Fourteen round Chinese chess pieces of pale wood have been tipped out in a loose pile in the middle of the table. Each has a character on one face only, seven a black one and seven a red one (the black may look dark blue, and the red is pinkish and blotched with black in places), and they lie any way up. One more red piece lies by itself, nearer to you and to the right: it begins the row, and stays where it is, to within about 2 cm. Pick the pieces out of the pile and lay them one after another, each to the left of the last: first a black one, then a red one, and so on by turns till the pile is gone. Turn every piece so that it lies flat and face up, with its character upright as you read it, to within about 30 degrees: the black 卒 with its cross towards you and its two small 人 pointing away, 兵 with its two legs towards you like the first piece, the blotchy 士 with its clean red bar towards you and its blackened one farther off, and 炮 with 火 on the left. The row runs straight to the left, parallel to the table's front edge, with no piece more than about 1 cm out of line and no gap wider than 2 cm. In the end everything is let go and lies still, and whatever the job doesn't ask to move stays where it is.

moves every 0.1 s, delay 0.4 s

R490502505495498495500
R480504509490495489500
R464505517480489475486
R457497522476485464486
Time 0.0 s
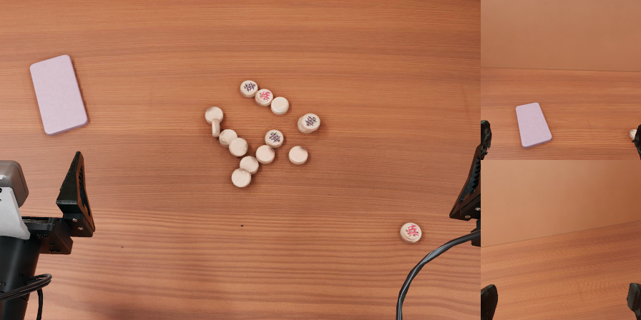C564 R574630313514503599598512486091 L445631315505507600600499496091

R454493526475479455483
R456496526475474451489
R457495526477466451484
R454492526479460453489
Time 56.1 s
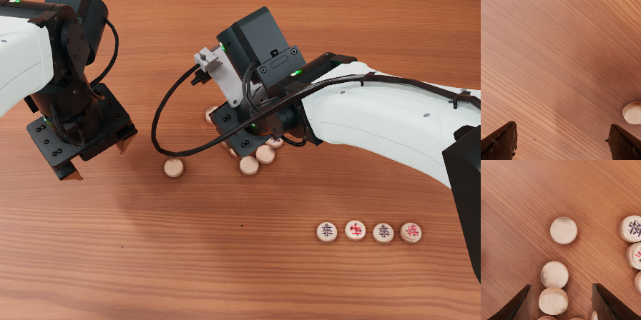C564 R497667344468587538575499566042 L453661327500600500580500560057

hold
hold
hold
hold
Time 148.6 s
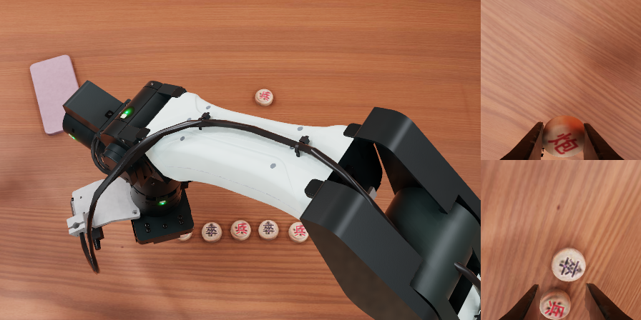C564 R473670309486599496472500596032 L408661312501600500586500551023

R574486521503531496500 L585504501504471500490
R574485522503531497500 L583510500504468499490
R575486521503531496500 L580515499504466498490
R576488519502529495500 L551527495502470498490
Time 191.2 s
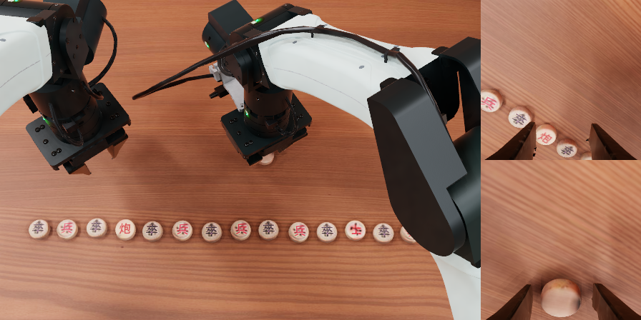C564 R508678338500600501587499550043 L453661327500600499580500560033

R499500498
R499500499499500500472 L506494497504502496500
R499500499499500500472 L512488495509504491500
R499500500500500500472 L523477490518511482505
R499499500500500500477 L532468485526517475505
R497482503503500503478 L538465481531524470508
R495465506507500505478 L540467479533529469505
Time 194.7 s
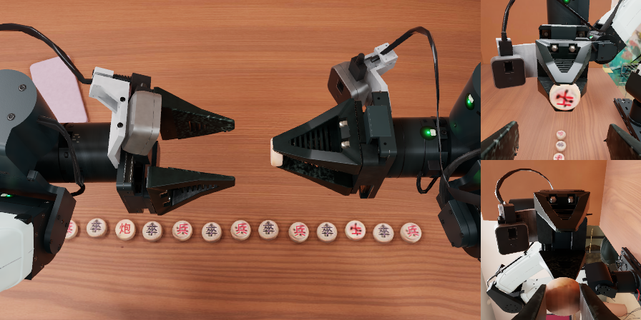C564 R507616307400501500501600500023 L497617308600500500500500400055

hold
hold
L514500500
L528499501498500500500
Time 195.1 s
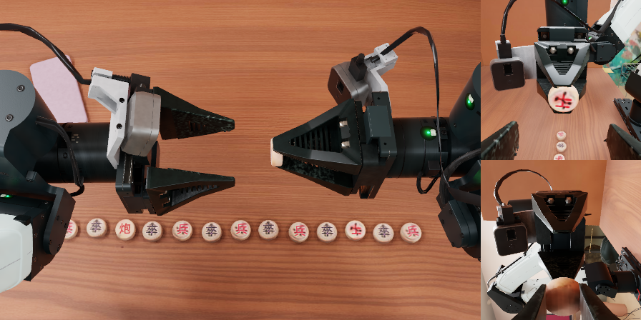C564 R507616307400501500501600500023 L497616308600500500500501400055

L530498504
L526498510500495499500
L515502513499494500500
L507504513498494500500
L501503512498495500500
L501503509498497500500
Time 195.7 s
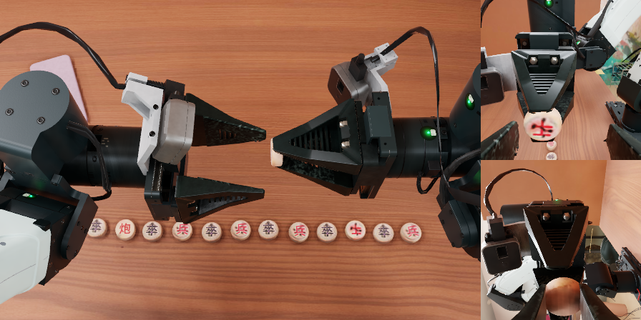C564 R507616307400501500501600500023 L505615304600500495495501400055

L501503508498497500500
L501503508498498500500
L500502506
L500501504
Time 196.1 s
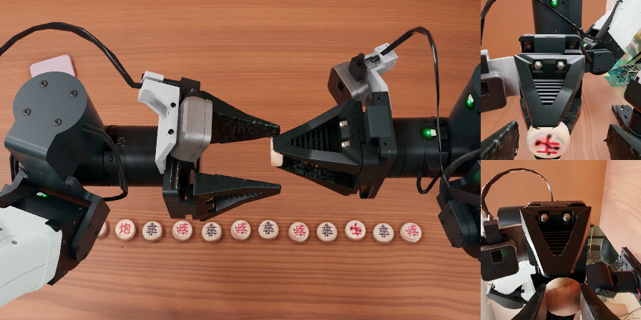C564 R507616307400501500501600500023 L508615305600499498498501400055

hold
hold
hold
hold
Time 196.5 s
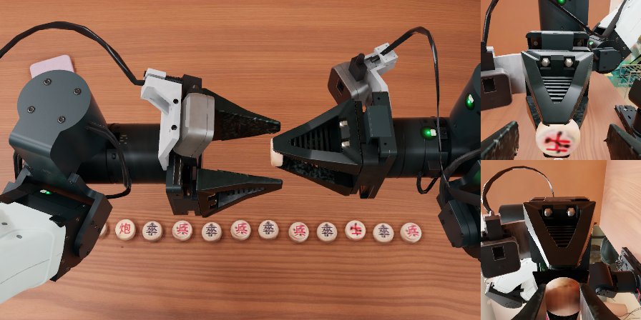C564 R507616307400501500501600500023 L508616307600500499499501400055

L500500500500500500472
L500500500500500500472
L499500500500500500460
L499500500500500500472
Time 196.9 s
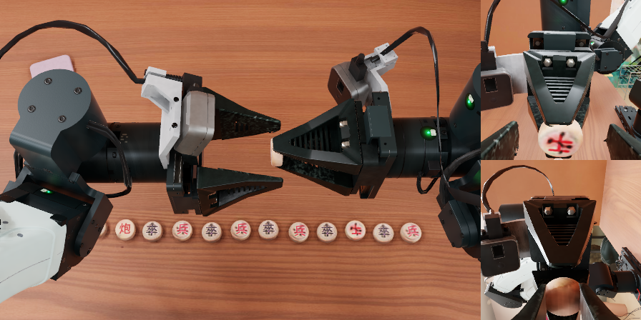C564 R507616307400501500501600500023 L508616307600499499499500400055

L500500499500500500478
L500500499500500500478
R500500501500500500536 L500500499500500500478
R500500501500500500536
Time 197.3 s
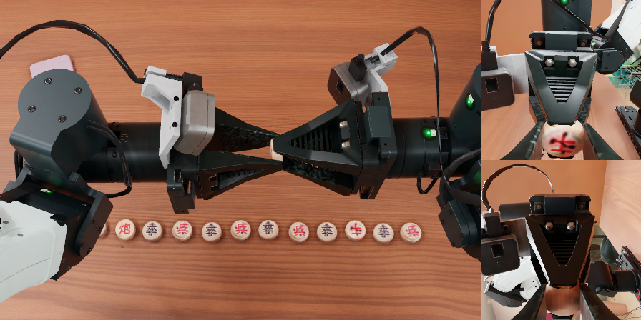C564 R507616307400501499501600500023 L508616308600499500500500400023

R511500501500501500526 L487501499499499501490
R522500501 L474501499499497501490
R531505503497507497500 L455508498494488503490
R533509503495511495500 L443517494488480506490
R533512507500516491500 L441527493486475508490
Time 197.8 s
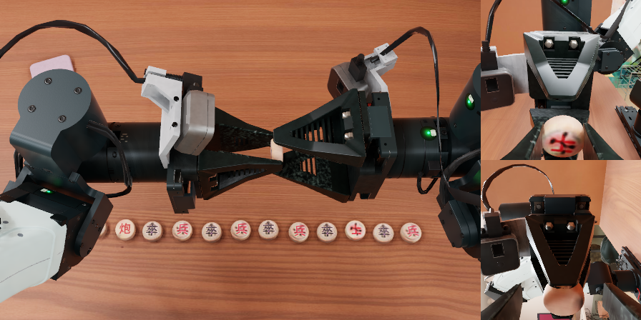C564 R507616307400501499501600500056 L508616308600499500500500400023

R533516513503520486500 L445527496491473510490
R536525524503526474500 L443534500489469515490
R540529533503529462500 L439541504486464520490
R544536538500526450500 L431541508483461528490
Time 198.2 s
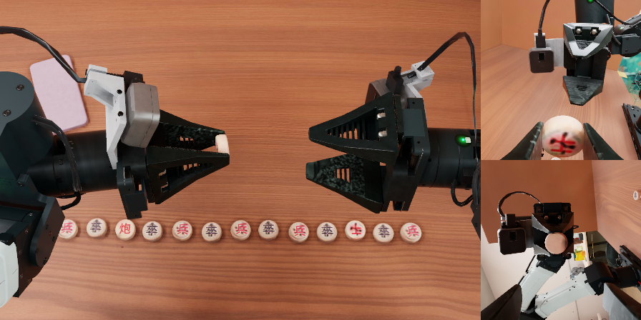C564 R517621308401507510505598480057 L493619310598507518519482404023

R548542541495522442500 L424539512479460534490
R552546542490514436500 L417542513473461538490
R554550539484507434500 L413547511466463540490
R557550537482498436500 L409551507460466538490
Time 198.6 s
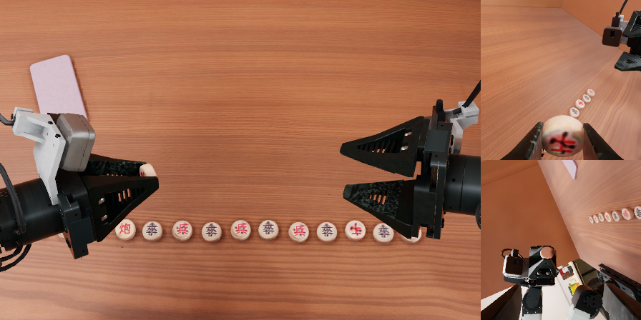C564 R528632310411535530521588457057 L473632309583530547556460427023

R558548535481492440500 L407553503456468536490
R550538531486489453500 L410556498456473532490
R541527526491489465500 L415554495458478529490
R527512519497492479500 L442552490467485521490
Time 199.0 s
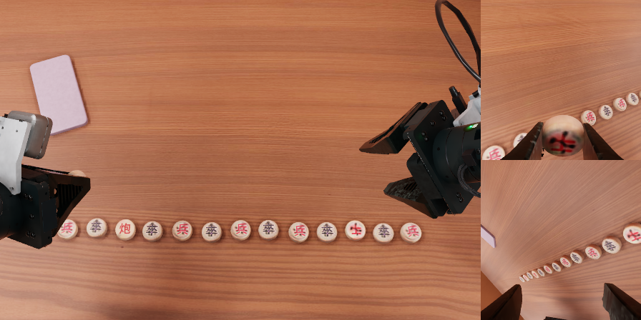C564 R540647317451585522558550436057 L450645313544571555590469468023

R515503514500494488500 L466546488476490516490
R507499510502495493500 L485532487485495509490
R503498509502496496500 L494522487489497504490
R502499508501497497500 L502516488491499501490
